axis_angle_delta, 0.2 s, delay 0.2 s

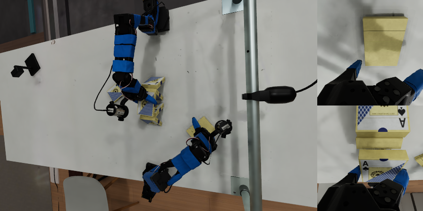R 21 0 106, 5 51 -86, -100 7 -1, 65. L -214 109 39, -11 -10 -99, 67 -74 0, 84. Camera -251 -32 645, 36 7 -93, -93 -1 -36

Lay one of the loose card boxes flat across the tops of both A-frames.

right position: 0.0 0.0 0.0; rotation: -0.02 0.46 -0.89 0.5; gripper: 7.6
left position: -0.1 -0.1 0.3; gripper: 8.5
